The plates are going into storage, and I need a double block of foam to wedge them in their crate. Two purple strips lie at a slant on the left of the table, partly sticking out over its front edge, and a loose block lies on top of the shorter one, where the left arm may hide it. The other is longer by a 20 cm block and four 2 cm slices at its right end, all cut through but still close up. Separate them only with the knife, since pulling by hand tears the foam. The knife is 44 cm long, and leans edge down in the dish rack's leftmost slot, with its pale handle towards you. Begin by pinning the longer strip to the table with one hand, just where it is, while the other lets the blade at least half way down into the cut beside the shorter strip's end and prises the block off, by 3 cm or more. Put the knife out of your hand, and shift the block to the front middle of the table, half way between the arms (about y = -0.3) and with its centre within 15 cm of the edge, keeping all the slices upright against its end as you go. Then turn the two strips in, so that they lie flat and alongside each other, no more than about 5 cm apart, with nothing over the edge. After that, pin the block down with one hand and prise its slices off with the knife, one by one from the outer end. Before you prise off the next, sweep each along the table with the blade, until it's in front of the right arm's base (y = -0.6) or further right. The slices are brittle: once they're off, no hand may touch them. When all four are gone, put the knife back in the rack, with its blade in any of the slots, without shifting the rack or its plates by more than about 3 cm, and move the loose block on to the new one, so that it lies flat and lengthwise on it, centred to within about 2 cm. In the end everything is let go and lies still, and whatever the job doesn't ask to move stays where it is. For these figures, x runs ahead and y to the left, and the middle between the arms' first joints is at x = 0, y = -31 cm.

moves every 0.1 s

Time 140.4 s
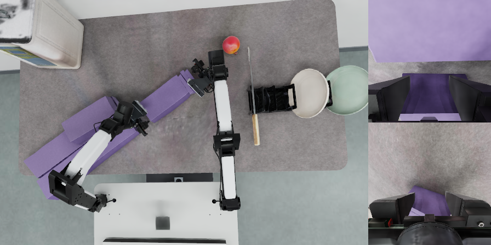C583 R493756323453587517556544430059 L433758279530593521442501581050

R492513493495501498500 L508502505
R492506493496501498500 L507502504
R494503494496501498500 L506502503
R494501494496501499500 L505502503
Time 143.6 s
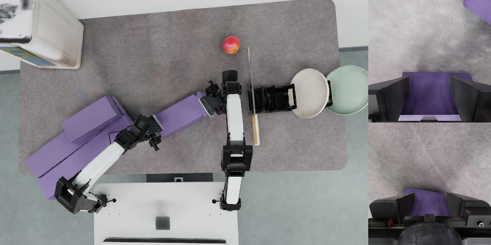C583 R508758294461592497545517412059 L448758263532594515455502589050

R497499497 L503498501
R497499497 L503499501
R497499497 L503499501
R497499498 L503499501
R497499498 L502499501
R497500499 L502499501
R497500499 L502499501
R497499499 L502499501
R497500499
R498500499
R498500499
R498499499
R498500499
R498500500
R498499500
R503499491500502501500 L504499495501502500500
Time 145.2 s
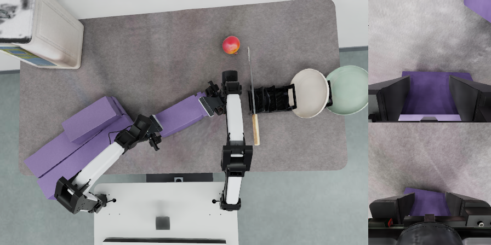C583 R509758293461592497545516412059 L448758263532593515455502589050

R509500482500503501500 L508500489501504500500
R511499477500504501500 L509500484501504500500
R509499477500504501500 L508498484501504500500
R504499478500504501500 L503498484501504500500
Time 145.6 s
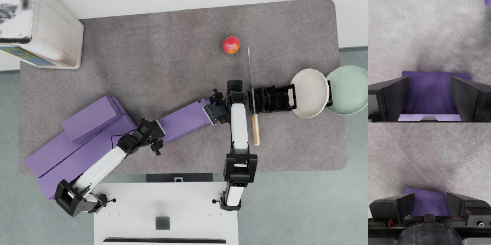C583 R512758284461592498541515410059 L451759257533594513459502591050

R500499479500504501500 L500498484501503499500
R496500480500503501500 L497499485501503499500
R494499482501503501500 L495498486501503499500
R491499484501503501500 L492498487
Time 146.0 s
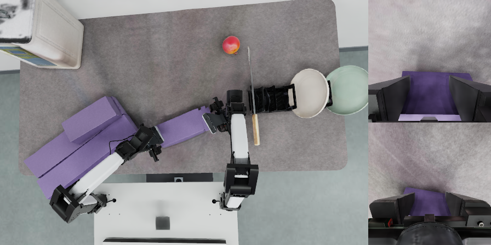C583 R511758275461592499537515409059 L449758251533594511462502592050

R489499486 L491498487
R488500488 L491499488
R487499488 L490499488501502499500
R487499488501502501500 L490498489
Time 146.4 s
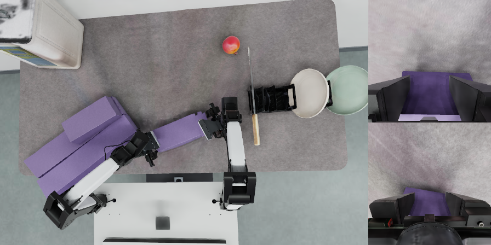C583 R507758269461592500537515408059 L444758246533594511463502593050

R487499488 L489498488
R487499488 L490498489501502499500
R487499489501502502500 L489499489
R486499489501502502500 L489499489
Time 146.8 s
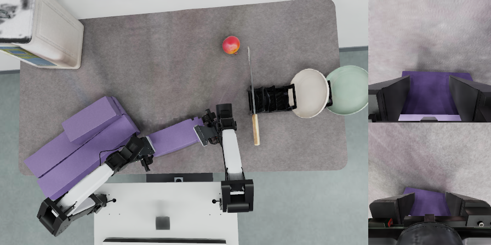C583 R503758263461592500535515408059 L440758241534594511464502593050

R486498490501502502500 L489499488501502499500
R486498489501502502500 L490499488
R486498489501502502500 L490499488501502499500
R486498490501502502500 L489499488
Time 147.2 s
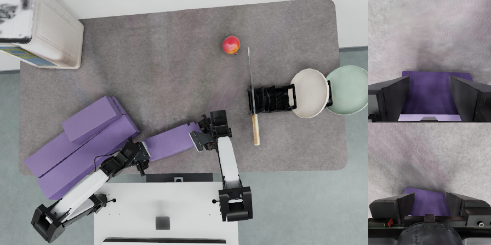C583 R499758257462592500534514407059 L435758236534594511465502594050

R486498491502502502500 L489498488501502499500
R497498499502502502500 L488498491
R508498507502502502500 L486499493
R515484511502501502500 L483487494
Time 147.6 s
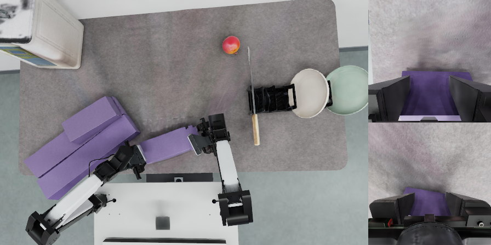C583 R497757254458591498533513406059 L433756234538592513467501594050

R519471514504501499500 L478476492499501503500
R521454514505501497500 L475462490497500506500
R523446512504501495500 L474455487496500508500
R520466509503501494500 L476475487495500508500
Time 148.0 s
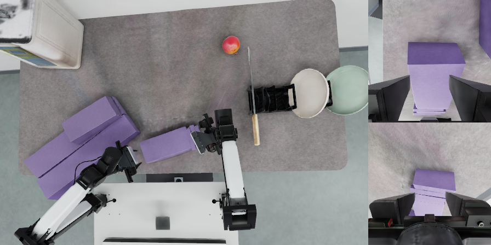C583 R499739257454589499532516407059 L431737234542589515468499595050

R517491506502501493500 L479500487495499509500
R516504507503502493500 L481513489495499509500
R516503510505502493500 L484511491496499508500
R516502511505502493500 L484510492496499508500
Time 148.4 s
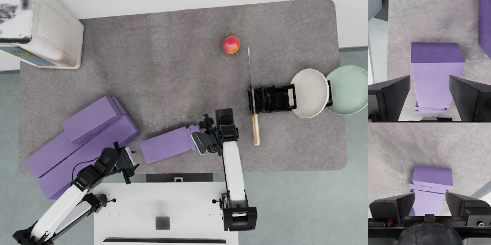C583 R500738256454589498533514407059 L429736233541590513468501595050

R516503511504502493500 L484510492496499508500
R513503508504501493500 L487508495498499507500
R509502505503501495500 L492505497499499504500
R505501503502500497500 L496502498
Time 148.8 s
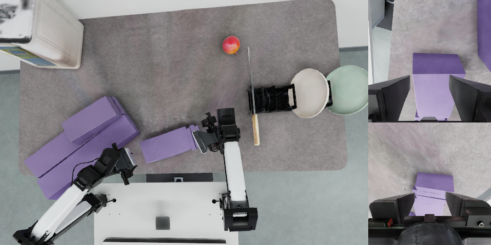C583 R503738258459591502532516407059 L426738231536593511467501594050

R503501501 L498501499
hold
hold
hold
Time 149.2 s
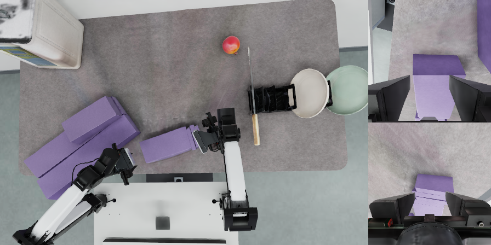C583 R503739258460592502533516407059 L426739231535593511467501594050

hold
R517486500500504500500 L482486506
R534472500501508500500 L463471513
R532476498501511501500 L460470510500502500495
R520488496501511501500 L466479502499504500495
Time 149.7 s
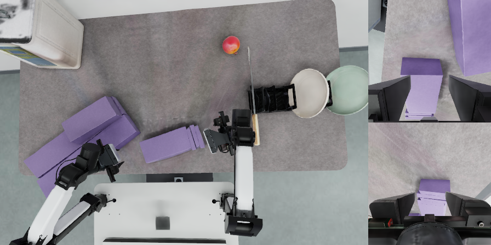C583 R514731259461591509522519404059 L413730236534593513465500594047

R513494498501512501500 L469483500498503500500
R508498499500509501500 L480488500499503499500
R507499501501510501500 L479491497499503498486
R509499500501512501500 L472492496499502498486
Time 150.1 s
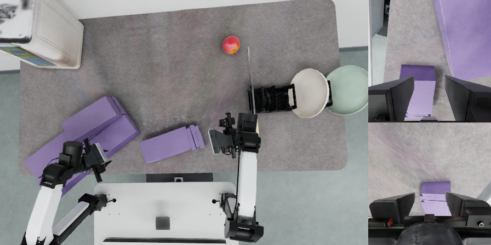C583 R518730259462591515510520403059 L402726236534593512465501594036

R511499501501514501500 L466490496500502499493
R507500501501510501500 L478493496500503499500
R507501501501510501500 L479496492500502498482
R508501501502512501500 L473498490500500498482
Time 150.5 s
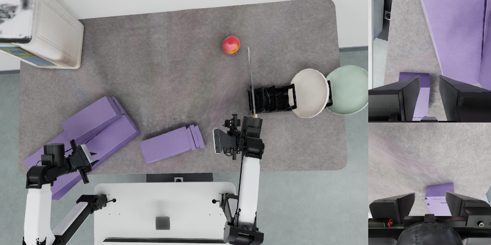C583 R521729259463590522496522402059 L390724235534593513464501593020

R510501501502514501500 L467499488499499499491
R507501502501510501500 L479500490
R508501502501512501500 L481501487500496498493
R510501501502515500500 L476501484500489497493
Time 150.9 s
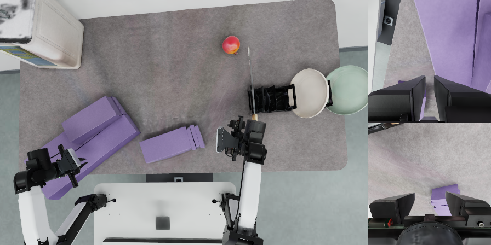C583 R524730259466590529481523405059 L378724231533593515457501590009

R509501501502514500500 L479501484500489498500
R511501502503517501500 L484502484500487498500
R514502503503520501500 L484503483500483498500
R516501503504522501500 L484504482500480498494
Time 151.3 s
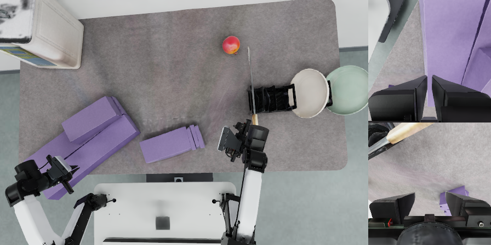C583 R529731259473589538461526412059 L370725224528593522439500579003

R516501503504522501500 L487504482500479498494
R516501503504523501500 L489503483500479498500
R516501504504523501500 L491503484500479497500
R516500504504523501500 L492504484501479497500
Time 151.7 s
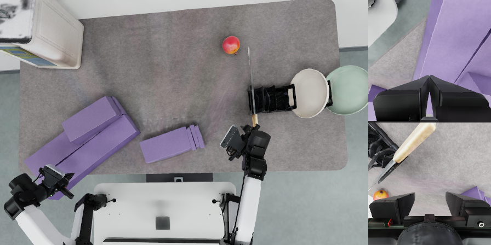C583 R535732259485587547438528427059 L364727217521593529419500559000

R517500504504523501500 L492504485501479498500
R517501503504523501500 L492503485501479498500
R517501504505523501500 L492503485501478498500
R518501504505523501500 L493503485501479498500
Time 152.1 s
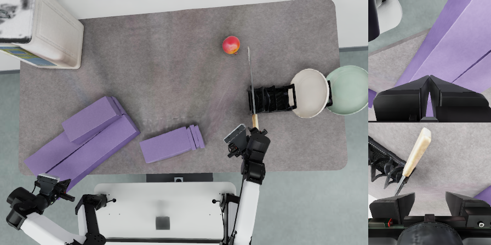C583 R540733259498585552420530447059 L360729210511593534406499534000

R519502505505523500500 L493503486501479498500
R519504506505524500500 L492504486501479498500
R519505507505523500500 L491504485501479498500
R521509511506523501500 L491503485502479498500
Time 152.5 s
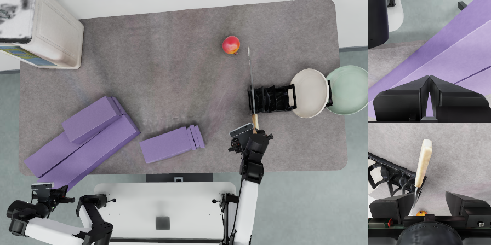C583 R547736261513584553409531473059 L355730203502593536400500504000

R522514514506523501500 L492503486502479499500
R520520519505517500500 L493503489502482499500
R517523522504511499500 L493503490502484499500
R514520521504507499500 L494502492502486499500
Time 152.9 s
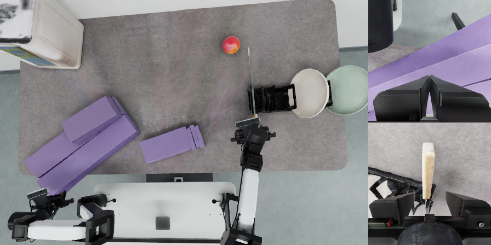C583 R553745266522583551405531490059 L352732197494593535402501480000

R509509513504504499500 L492502491502484500500
R505499507504502499500 L490503488502481500500
R502496504503501499500 L489505487502479500500
R501497503 L489506487502479500500
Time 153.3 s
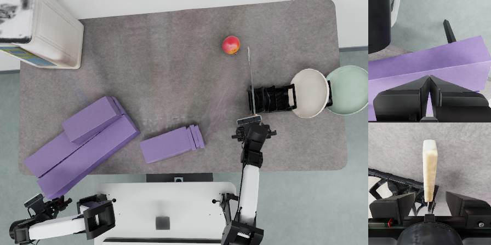C583 R555747268523582552405531493059 L349734192485593533410501457000

R501498503 L492503493501487501500
R501498503 L495506496501492501500
R501498502 L497510497501494500500
L497511497501494500500
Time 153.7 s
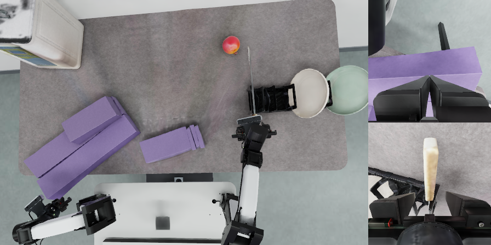C583 R555746269524581553405532494059 L347737189481593531415501447000

L497509498501495501500
L497507498501496501500
L497506499501497500500
L497506499501497500500
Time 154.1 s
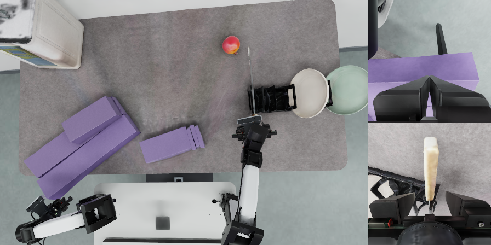C583 R555746269524581554405532494059 L346740188480593530418501443000

L498507499501496500500
L498505499500497500500
L499502500
hold
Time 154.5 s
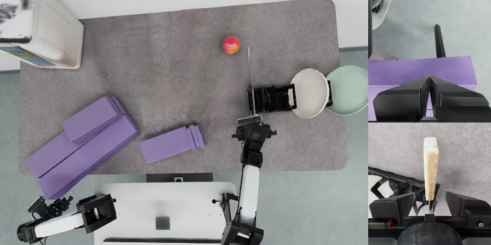C583 R555746269524581554405532494059 L346742188479593529420501440000

hold
hold
L500514501
L500529502
L498534502
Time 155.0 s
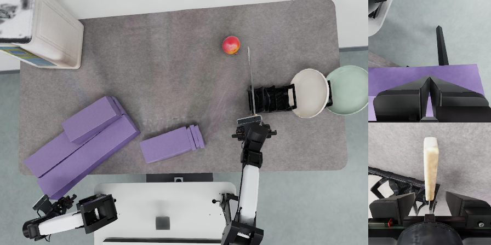C583 R555746269524581554405532494059 L346749188480593530420502441000

L495533502
L489521509
L483509516
L479502520501501502500
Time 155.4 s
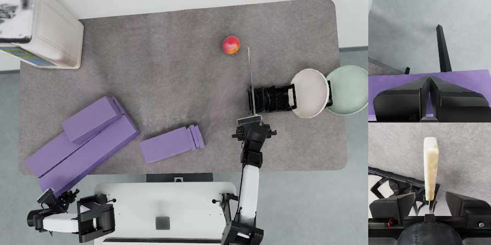C583 R555746269524581554405532494059 L343757193480593530418501443000

L479501519501503501500
L478499519500506501500
L477497520501508502500
L478497522501509502500
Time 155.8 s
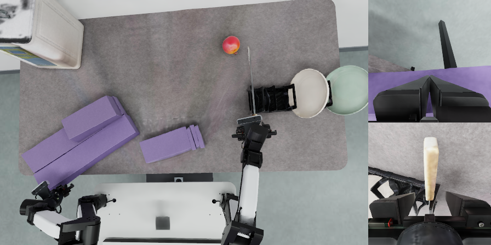C583 R555746269524581554405532494059 L336757200484594532413502451000

L479498523501509502500
L480498523501509502500
L481498523501509502500
L482498524501510502500
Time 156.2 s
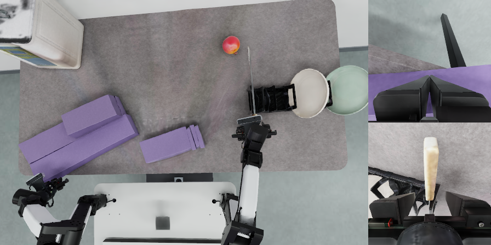C583 R555746269524581554405532494059 L329758208488594533408502462000

L482498525502510501500
L484499526502510501500
L485498528502511501500
L487498528502511501500
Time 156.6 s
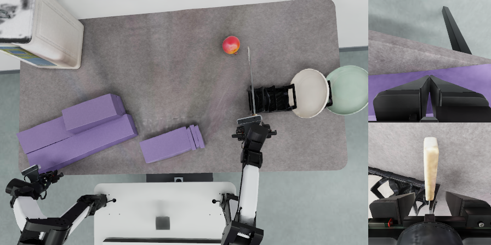C583 R555746269524581554405532494059 L324758217492594534404502473000

L488499528502511501500
L489499528502511501500
L490499529502511500500
L492499530502511500500
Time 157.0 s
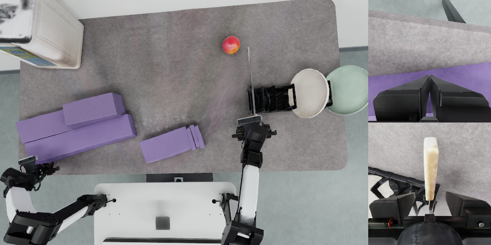C583 R555746269524581554405532494059 L319758227496594535401501486000

L494500530502512500500
L494500529502512500500
L495500529502511499500
L498490512501507499500
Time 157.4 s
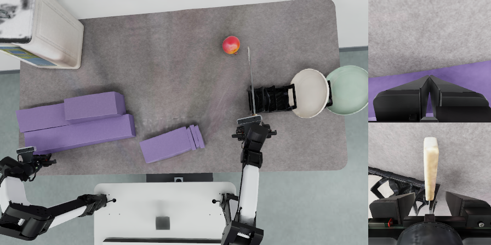C583 R555746269524581554405532494059 L316757236500593536400501499000

L501481494501504499500
L502465489
L502454493
L503449497
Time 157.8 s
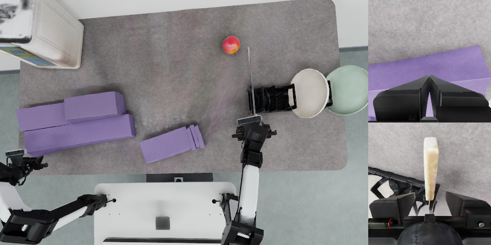C583 R555746269524581554405532494059 L315742234500593536400500501000

L504451496
L505471497
L505491498
L503501499
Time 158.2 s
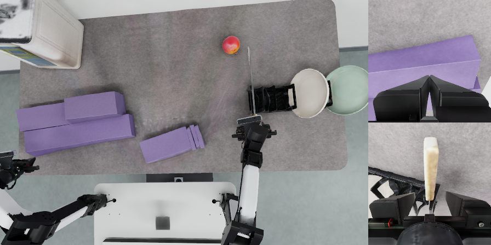C583 R555746269524581554405532494059 L316732233501593536400501501000

hold
hold
hold
hold
hold
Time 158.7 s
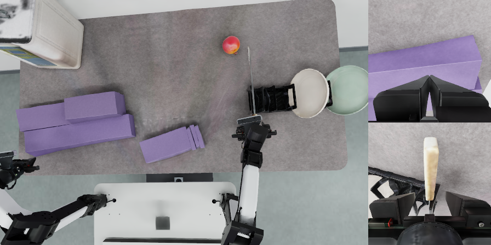C583 R555746269524581554405532494059 L316733233502593536400502501000

hold
R503508505 L514497504
R505516511 L528493507
R506520514 L537491509
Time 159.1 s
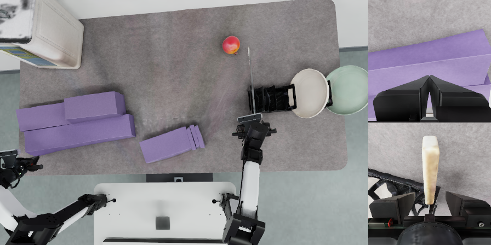C583 R556750271524581553405532494059 L323731235503593537400501503000

R504513510 L524495505
R504508507 L524496504499499500514
R503507506 L529496504499500500506
R503508507 L535493506
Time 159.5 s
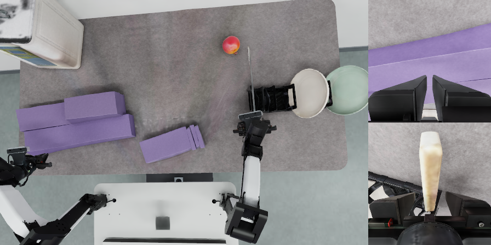C583 R557754274524581553405532495059 L334728238503593538400502505005

R502506505 L523496503
R501501503500500500460 L524498502499502500505
R500499502500499501460 L530499502498505501505
R500499502501499500460 L537498502499507501500
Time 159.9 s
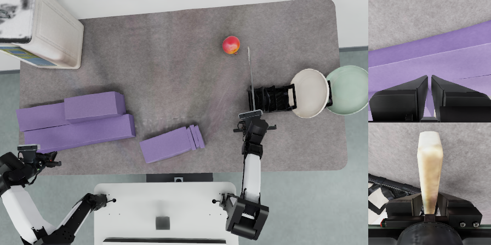C583 R558756274524581553405532495022 L346727240506593537401502511005

R499499501500499500475 L524499501499503501500
R499499502500499501482 L524501500499505501507
R499500501500500501482 L530502500499509501507
R499500501500499501482 L536501500500512501500
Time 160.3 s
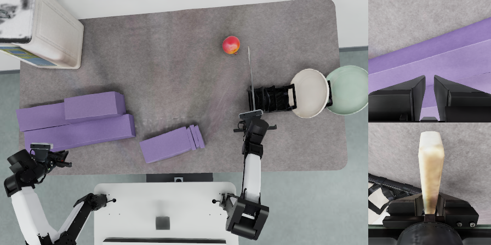C583 R558756274524582553405532494019 L358727241510593536403502523011

L521501499500507501500
L521502499499507501506
L529503500499510501506
L534502499500512501500
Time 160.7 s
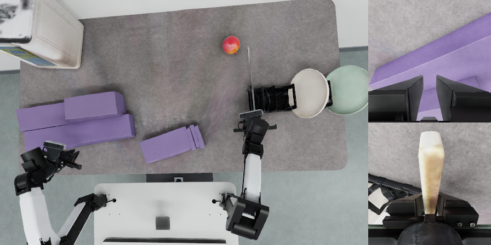C583 R558756274523582553405531494019 L369727241516593533407502537016

L534502499500512501507
L535502500500512501507
L533503501501512501500
R499500500500500505490 L533502502501511502508
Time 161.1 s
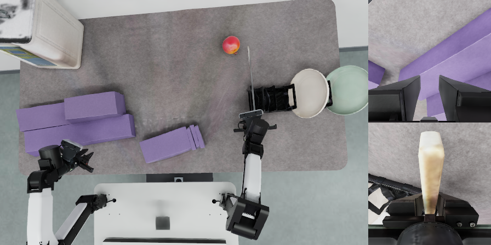C583 R558756274523582553405530494019 L384728241522593529416503554025

R499500500500500510490 L534502502501512502507
R499500500500500512490 L533502503501511501500
R500499500500501513490 L534501503502512501507
R500499500499501513490 L535500503502512501507
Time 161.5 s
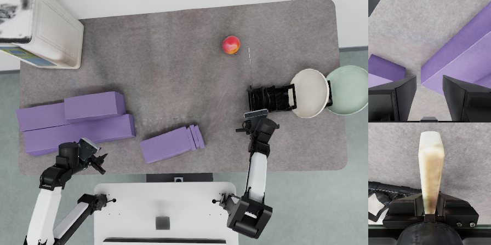C583 R558756275510585552401515493019 L398729241527593524428503569034

R500498500500501513490 L534500504502512501500
R500492500500501510490 L534500504502512501507
R501485500500501507490 L536500504502512501507
R502481502501501506490 L535500504502512500500
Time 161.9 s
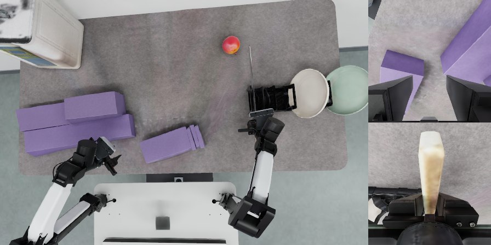C583 R557753274499586550400503493019 L412730241530593519442503581043

R502474503502502504490 L535501504502512500507
R501469502501502503490 L536501503502512500507
R502466502 L537501503502512500500
R502465501 L536504503502511500505
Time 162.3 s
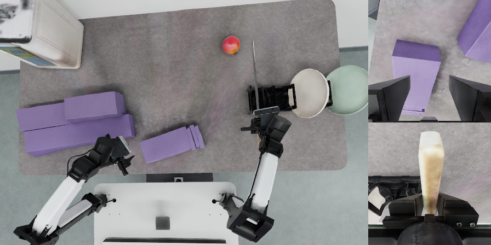C583 R558742275496586551400499494019 L426731242533593513456503590050

R502465500 L537507503502510500505
R501466500 L535507502502509500500
R501475500 L525504503502506500500
R501488500 L520506503502502500500
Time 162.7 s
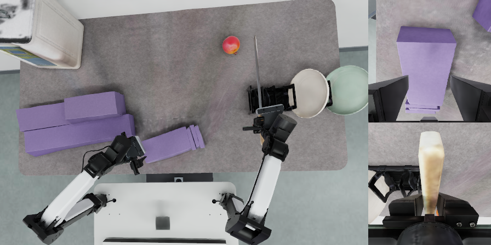C583 R557732275496586550400499494019 L438734242535593509466503594054

R502495501 L518508503502501500500
R502496502 L517508503
R503496503 L514506504
R503496503 L512504504
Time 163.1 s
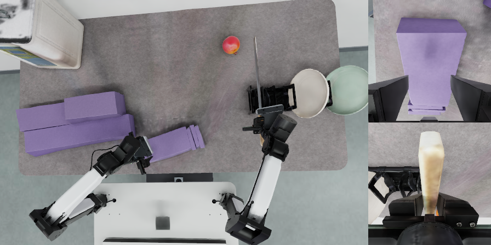C583 R557732274495587550400498494019 L444737242535593509468503595054

R503496503 L509503503502499500500
R503496503 L508503503
R502497502 L508503503
R501498501 L508503503
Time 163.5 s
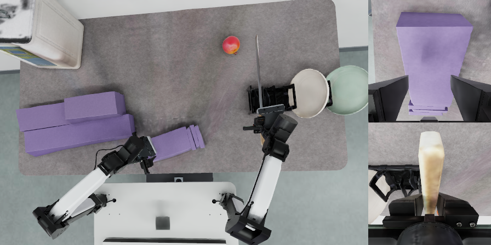C583 R558731275496586551400499495019 L447739242535593509468503595054

L508503503502500500500
L505502504
L503500504
L501499503
